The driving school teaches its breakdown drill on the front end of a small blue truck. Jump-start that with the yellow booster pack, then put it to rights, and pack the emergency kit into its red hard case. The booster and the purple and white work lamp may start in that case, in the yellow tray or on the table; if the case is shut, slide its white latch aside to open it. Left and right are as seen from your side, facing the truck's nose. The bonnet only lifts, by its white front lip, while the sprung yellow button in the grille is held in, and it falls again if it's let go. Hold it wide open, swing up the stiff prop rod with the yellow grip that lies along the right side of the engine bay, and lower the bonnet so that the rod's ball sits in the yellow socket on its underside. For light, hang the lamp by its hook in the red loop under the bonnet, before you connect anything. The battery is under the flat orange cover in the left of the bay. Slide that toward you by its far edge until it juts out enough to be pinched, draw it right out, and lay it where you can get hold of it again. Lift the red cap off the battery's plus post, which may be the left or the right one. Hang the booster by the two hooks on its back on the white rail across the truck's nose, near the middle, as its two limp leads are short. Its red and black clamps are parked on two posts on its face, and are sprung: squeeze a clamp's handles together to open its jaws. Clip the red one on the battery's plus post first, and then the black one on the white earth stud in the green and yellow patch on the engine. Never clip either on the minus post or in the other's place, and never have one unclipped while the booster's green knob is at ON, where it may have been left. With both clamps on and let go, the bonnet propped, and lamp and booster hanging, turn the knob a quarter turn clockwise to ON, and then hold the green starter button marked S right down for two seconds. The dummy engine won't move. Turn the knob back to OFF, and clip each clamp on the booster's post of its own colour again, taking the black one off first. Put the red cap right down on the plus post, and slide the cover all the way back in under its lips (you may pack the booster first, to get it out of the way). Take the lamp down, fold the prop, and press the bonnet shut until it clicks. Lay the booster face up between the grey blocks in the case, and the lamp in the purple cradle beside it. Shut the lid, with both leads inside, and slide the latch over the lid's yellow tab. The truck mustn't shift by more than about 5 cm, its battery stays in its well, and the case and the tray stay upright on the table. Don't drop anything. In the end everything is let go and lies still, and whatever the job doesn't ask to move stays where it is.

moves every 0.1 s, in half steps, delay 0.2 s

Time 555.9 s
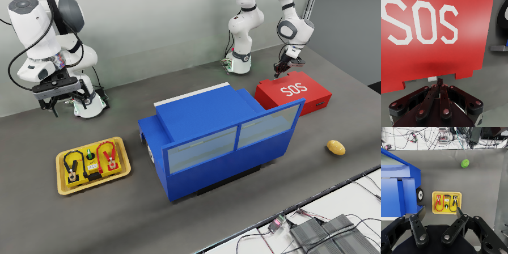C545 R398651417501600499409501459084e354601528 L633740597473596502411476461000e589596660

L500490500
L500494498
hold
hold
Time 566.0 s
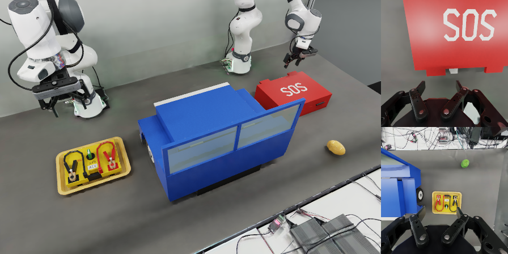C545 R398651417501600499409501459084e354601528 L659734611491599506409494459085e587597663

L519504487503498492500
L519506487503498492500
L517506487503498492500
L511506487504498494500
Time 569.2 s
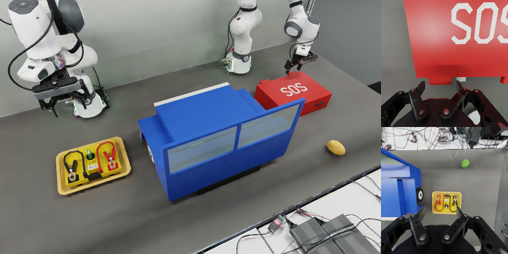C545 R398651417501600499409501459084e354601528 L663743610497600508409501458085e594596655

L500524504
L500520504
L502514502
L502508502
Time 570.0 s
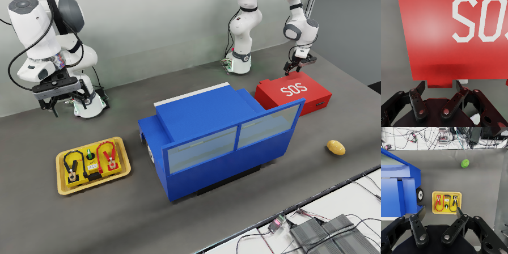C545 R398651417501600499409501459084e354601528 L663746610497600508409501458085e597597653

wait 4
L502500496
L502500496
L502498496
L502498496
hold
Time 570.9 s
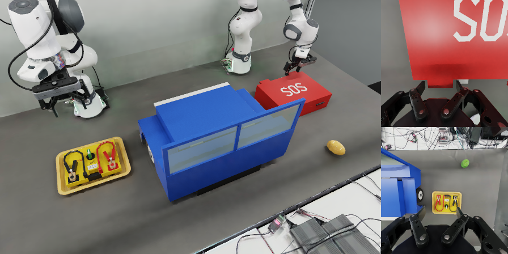C545 R398651417501600499409501459084e354601528 L663747611497600508409501458085e597597652

hold
hold
L498500500500502502460
L498500500500502502460
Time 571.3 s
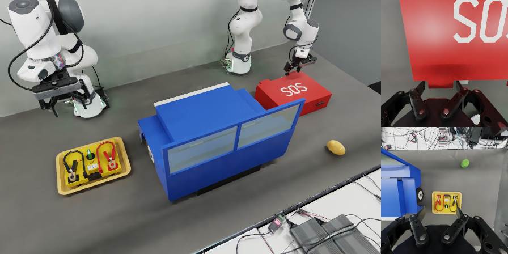C545 R398651417501600499409501459084e354601528 L663746610497600508409501458085e597597652

L498500500500502502460
L498500500500500502460
L498500500500500502460
L498500500500500502460
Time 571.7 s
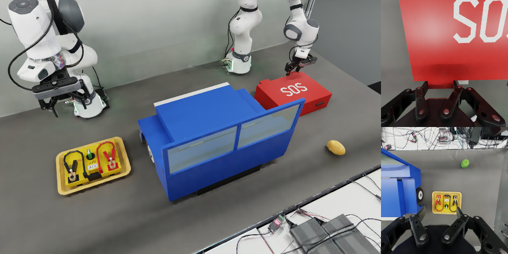C545 R398651417501600499409501459084e354601528 L663747610497600508409501458067e598597652

L498500500500500502460
hold
hold
hold
hold
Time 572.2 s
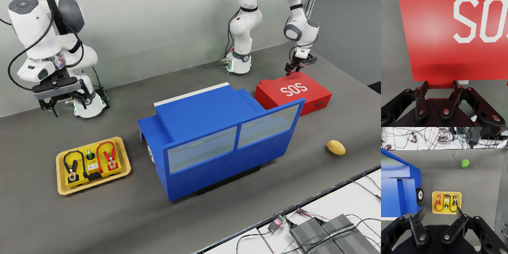C545 R398651417501600499409501459084e354601528 L663747610497600509409501458067e598597652

L500480496
L501462492498500500490
L507424482496500498490
L512390473494500496490
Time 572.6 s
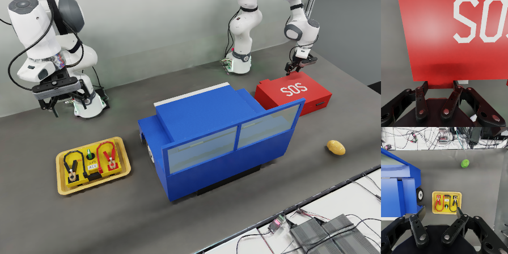C545 R398651417501600499409501459084e354601528 L663746610496600509409500459067e597597652

L517362459489500493490
L524344446485500489490
L530342434485500487490
L533346426485500485490
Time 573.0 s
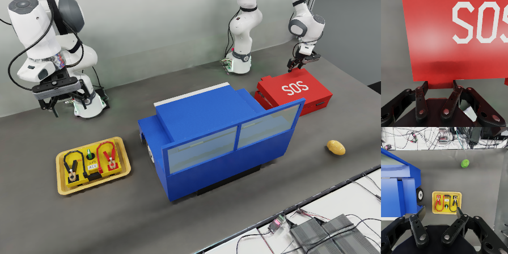C545 R398651417501600499409501459084e354601528 L664737608492599511409497459067e594596655

L537356417487500487490
L540366413487500487490
L542378405489500487490
L545384401489498487490
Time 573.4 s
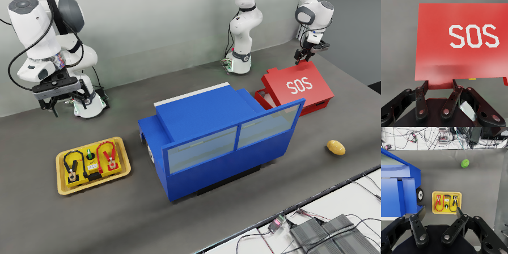C545 R398651417501600499409501459084e354601528 L668718599494600506409497459067e588596661

L549396394491498489490
L551406392495498490490
L549420394497496492490
L549432396497496492490
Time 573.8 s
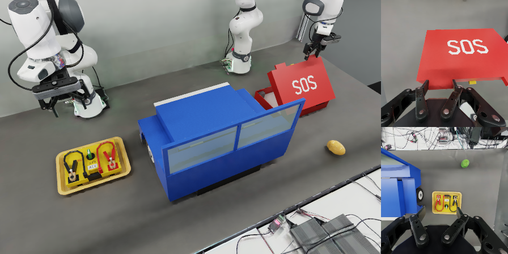C545 R398651417501600499409501459084e354601528 L674703586497600500408497460067e589596659

L546444407497496492490
L546452407495494492490
L548458405495494492490
L546462409495494492490
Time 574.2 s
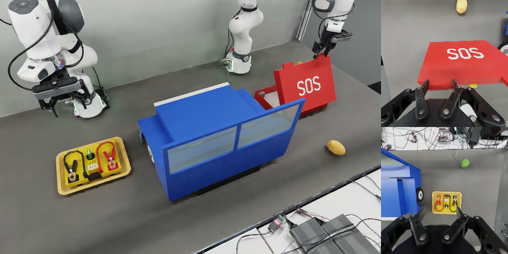C545 R398651417501600499409501459084e354601528 L679694574498600499408497461066e595597652

L548468405495494492490
L551474400495494492490
L550478404497494492490
L552484402497494492490
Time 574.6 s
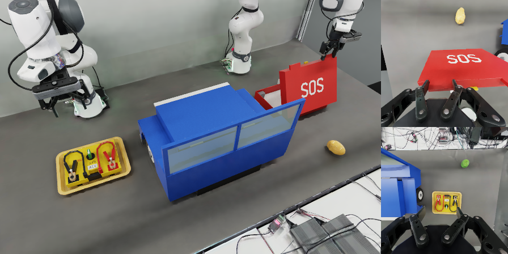C545 R398651417501600499409501459084e354601528 L684690563498600497408497461066e600598645

L553490398495494492490
L552494404495494492490
L554502402495494492490
L554508402497496492490
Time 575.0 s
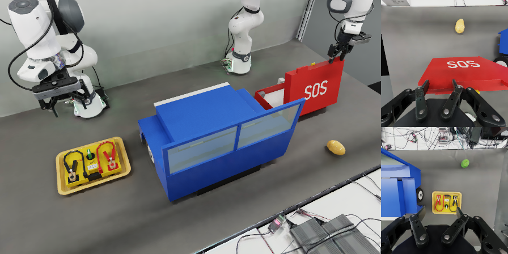C545 R398651417501600499409501459084e354601528 L689687550500600495408498461066e605600637

L552512408498496494490
L552520406498496494490
L554526406498494494490
L550528414498494494490
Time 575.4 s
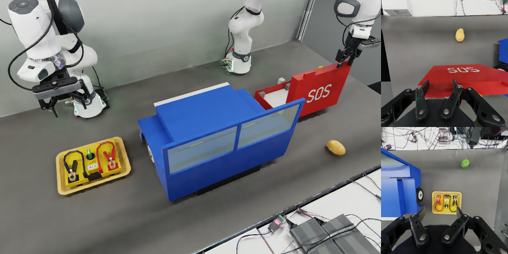C545 R398651417501600499409501459084e354601528 L694687538501600493408498461066e611605628

L550536414498494496490
L550542414498494496490
L549544423498494496490
L549550425498494496490
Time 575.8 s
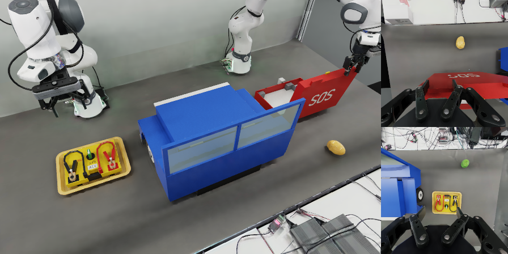C545 R398651417501600499409501459084e354601528 L700690525503600491408499461066e617611619

L547554429498492498490
L540548443500492498490
L537548451500492498490
L534546462500492498490
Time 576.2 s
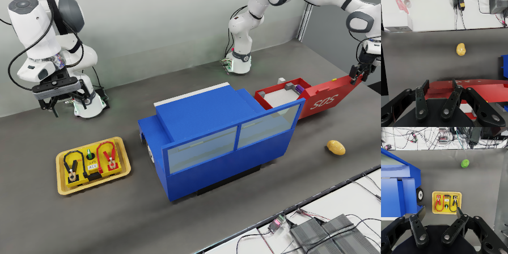C545 R398651417501600499409501459084e354601528 L705695514504599489407499462066e623619611

L530542472502492498490
L523534484502490500490
L521530491502490500490
L520528495502490500490
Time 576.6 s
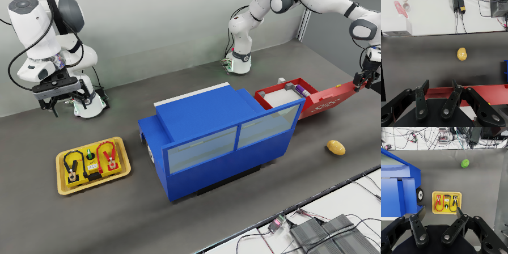C545 R398651417501600499409501459084e354601528 L708700507505599488407500462066e626626606

L520526497502490500490
L518526497502490500490
L518526497502490500490
L518526497502490500490
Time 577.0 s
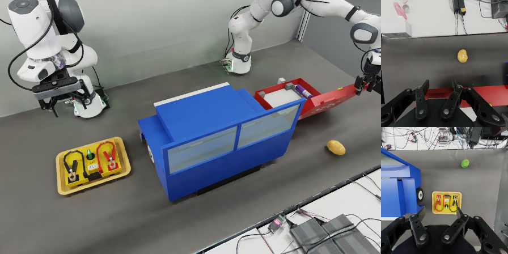C545 R398651417501600499409501459084e354601528 L709702504505599487407500463066e628629603

L518526499502490500490
L516522503502490500490
L515518507504490502490
L513514511504490502490
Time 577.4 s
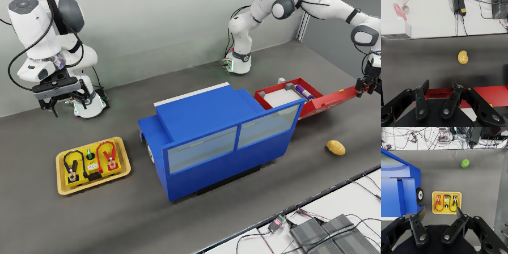C545 R398651417501600499409501459084e354601528 L710704502505599486407500463066e629632602

L513512513504490502490
L511512515504490502490
L511510515502490502490
L511510517502490502490
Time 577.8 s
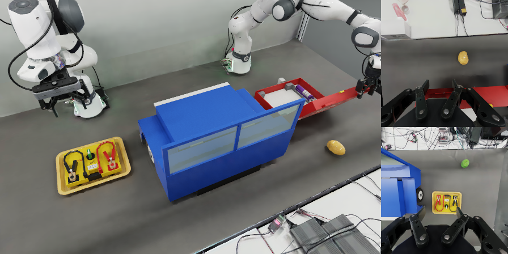C545 R398651417501600499409501459084e354601528 L710705501505599487407500463066e629633601

L511510517502490502490
L507506512502490502490
L505504508502490502490
L505504508502490502490
L505504508502490500519
L505504508502490500519
L505504508502490500519
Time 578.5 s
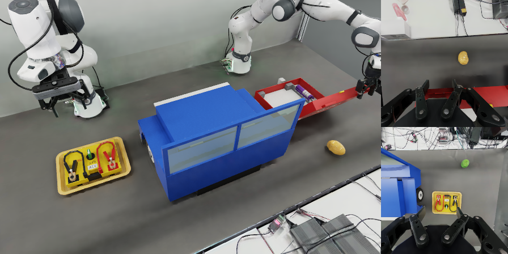C545 R398651417501600499409501459084e354601528 L710705501505599487407500463066e629634601

L507502508502490500515
L513498507502488498500
L517496507500490498500
L517496507500492498500
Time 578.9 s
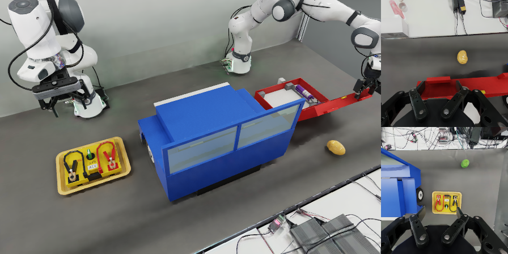C545 R398651417501600499409501459084e354601528 L709706501504599488407499462085e629634601

L517496507
L512496505
L508496501
L504498500
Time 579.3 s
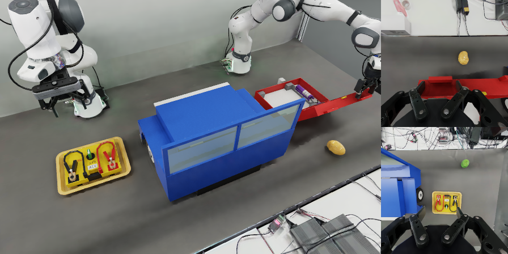C545 R398651417501600499409501459084e354601528 L710706502504599488409498458085e630634601

hold
hold
hold
hold
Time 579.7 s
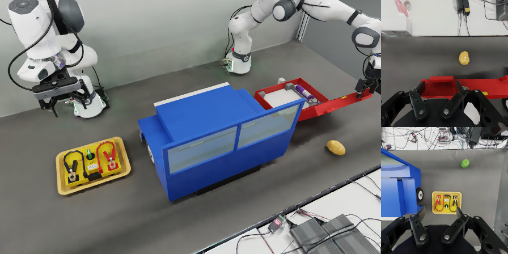C545 R398651417501600499409501459084e354601528 L711705502505599488409499458085e630634601

hold
R519502511494502502460 L502476506
R540504521488504505460 L501452512
R563508536482506507460 L497438514502500496500
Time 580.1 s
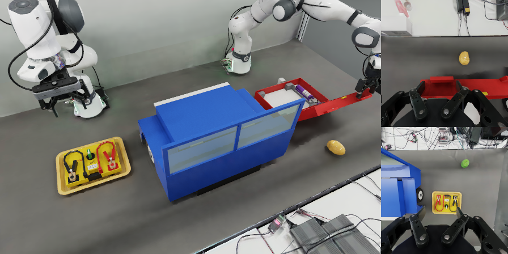C545 R398651417501600499409501459084e355601528 L711705502505599488409500458085e630634601

R572510551477508510460 L489434517506502494500
R572510563475508512460 L481434519507502491500
R544506553481508509460 L477452516506500494500
R538508554481506509472 L467458510509500487500
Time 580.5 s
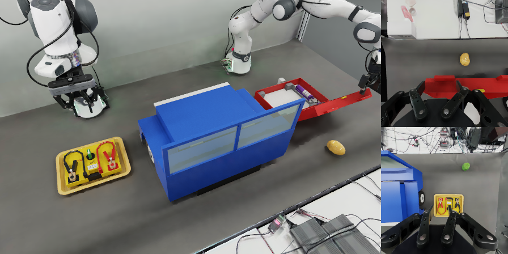C545 R409652420499600492408496461034e355601531 L713698502508599487409502459085e629633602

R536512552478508507486 L461462511513500481500
R546516557475508510500 L453462511514500477500
R533514548480506507500 L459470513511500481500
R534514556480504507500 L457468519511500479473
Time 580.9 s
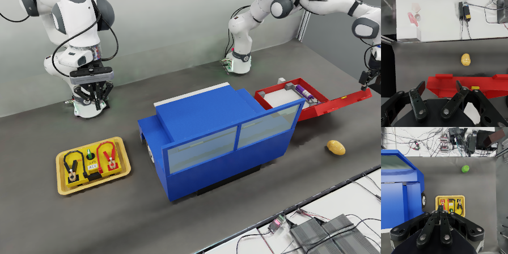C545 R418653427495598483407489464000e355599538 L711692501516598490409511459085e626630602

R534514558478506507500 L458468527512500477473
R540518563476506508500 L454466529514502473474
R528514552480504505500 L458474529511502481489
R528516556480504505500 L452476531513502481500
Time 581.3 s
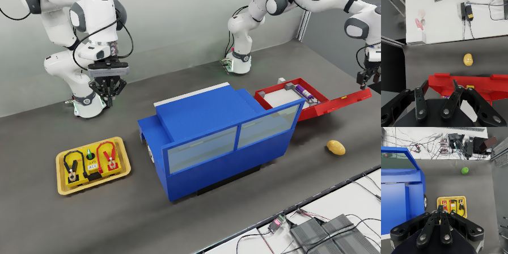C545 R427656434491596474407483467000e354599543 L706687499529596495411524460064e620626601

R528516556478504505500 L452476537514502477500
R534520564476504508500 L448474538516504473500
R524516553482502505500 L452480535511504481500
R524518557482502505500 L444482538511504483500
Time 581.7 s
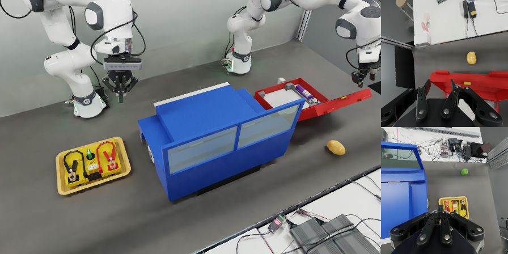C545 R434658443489594467407478470000e353598547 L701683499541591500415538464058e613621602

R524518557480502503500 L445482546513506481500
R528520564478502503500 L441480550516506477500
R520516553482500503500 L449486546513506483500
R520518557482500503500 L439488548513508483500
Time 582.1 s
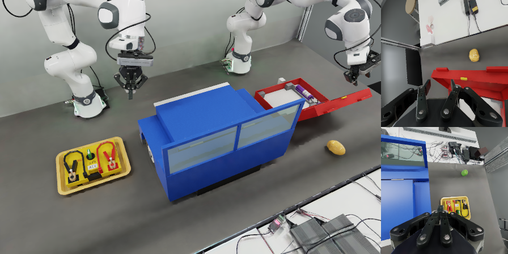C545 R441662451486591461408474471000e353598550 L695679500551586505419550469058e607617604

R520518559480500503500 L436490556517508483500
R525524567478500503500 L428490563519510479500
R516518553482500501500 L440494558515506485500
R516520555482498501500 L434496565515508487500
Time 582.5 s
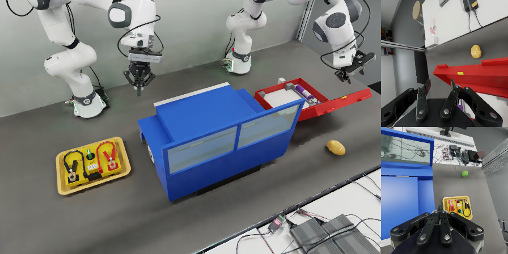C545 R447666461485588455409470473000e353598553 L687677501561579507425561476058e602613607

R516520555480498501500 L431496571517510485500
R522524565480498501500 L423496577521512483500
R515518551482498501500 L434500569515510489500
R516520553484496499500 L429504571515512489500
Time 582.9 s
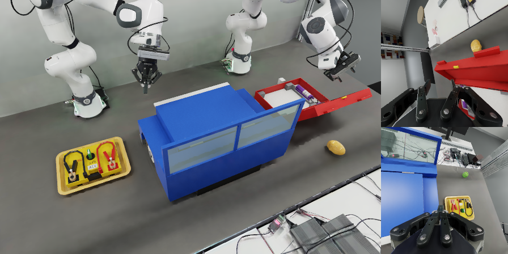C545 R452670470485585449409467474000e354598555 L678676504570571509430570485058e597610612

R516522555482496499500 L427504575515514489500
R520528563482496499500 L417506580519516487500
R513522549484498499500 L431506573515512491500
R516524553484496499500 L427508573513514491500
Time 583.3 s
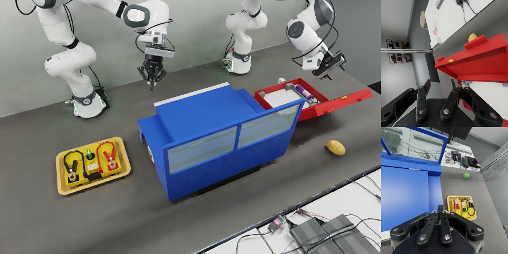C545 R456674480485581444410466474000e354599557 L668676509576564509436576495058e592606617

R520528553484496499500 L429510575513516489500
R524534561484494497500 L421514581515518489500
R519530549486496499500 L437512574513514491500
R523536551488494497500 L433512575512514493500
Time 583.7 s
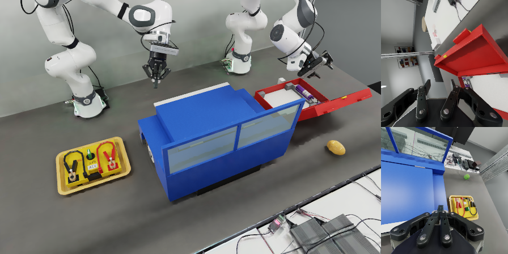C545 R460678489487578438410464474000e354599558 L657677513581559506441581506058e589603623

R528542552488494497500 L433514575512516493500
R534548560488492497500 L425516579513520491500
R529542546490494497500 L441512572512516493500
R529546550490492497500 L439514574510518493500
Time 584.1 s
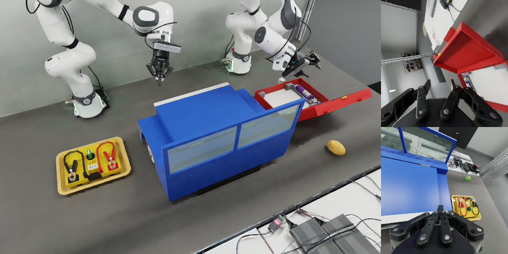C545 R463682498490574433411464473000e355599560 L646679518584554502446583515058e587601629

R531548550490492497500 L437514572510518493500
R534554560490490495500 L429518577509522491500
R527546548492492495500 L445514570508516493500
R529548550492492495500 L443516570508518493500
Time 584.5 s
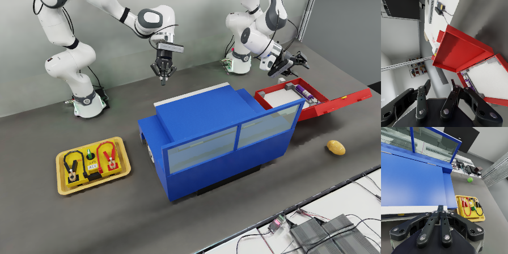C545 R467688507494571430411464471000e358599558 L635681522586551496452584524058e586599635

R531552550491490493500 L441516570508520493500
R534558560489488491500 L433520573508522493500
R527550548493490492500 L448516566506518496500
R529556548493488492500 L446516566504520496500
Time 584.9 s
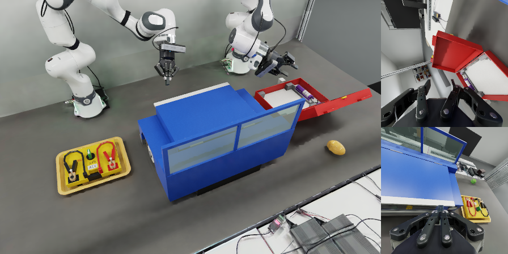C545 R471694515500568427412465468000e361599556 L623684527587548488458585531058e584598640

R533558546493486488500 L444516564502522496500
R538566554491484487500 L436522566502526494500
R529558544495488490500 L452518559502520496500
R531564542495486486500 L448522558500522498500
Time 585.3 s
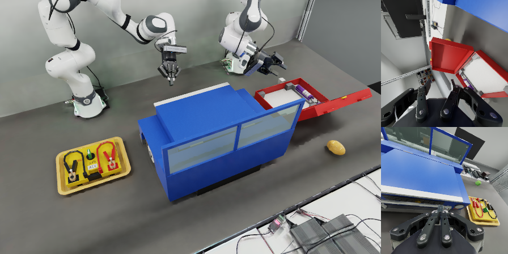C545 R475700523508565424412468464000e366600553 L613687531587545479464586536058e584597645

R536566536495484484500 L446522556500524498500
R541574539495482480500 L436526556498528498500
R528562532497486484500 L453520551500522498500
R530564524499484484500 L451520551498524498500
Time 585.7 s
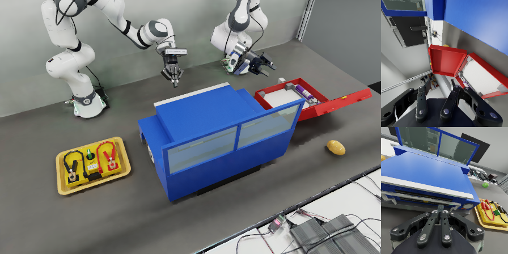C545 R480708529519561423413473458000e372602549 L601690535585543469471587540058e583597649

R535560516499482480500 L449520550496526498500
R539564509498480476500 L439524550494528498500
R526556506499486482500 L457518549496522498500
R526556498501486482500 L453520547494522498500
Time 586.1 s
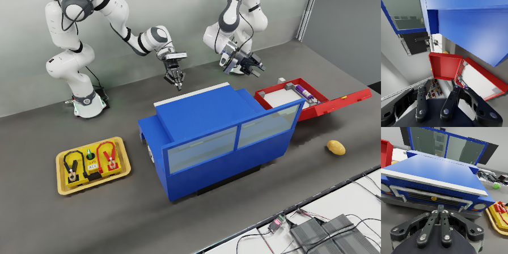C545 R485716532531557424415481451000e378604546 L590694538581541457478588541058e582596652

R532554492501484478500 L451520543492524499500
R537556485502482474500 L441524542490528499500
R523548488503486482500 L461518539492522499500
R517544491503490486500 L458520537490522499500
